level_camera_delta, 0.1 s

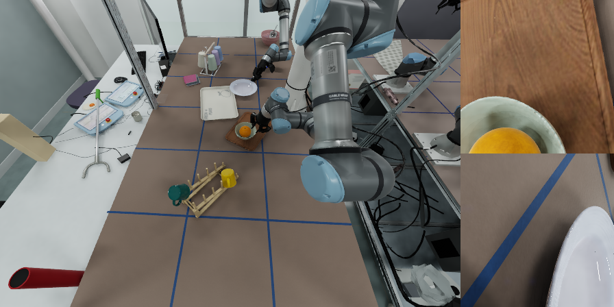R 181 874 1346, -57 54 -62, -37 -84 -40, 25. L 144 790 730, -24 94 23, 69 33 -64, 33. Camera 914, -1 82 57, 100 1 0

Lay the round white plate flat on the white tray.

R488506489500500500501 L500500500500500500499
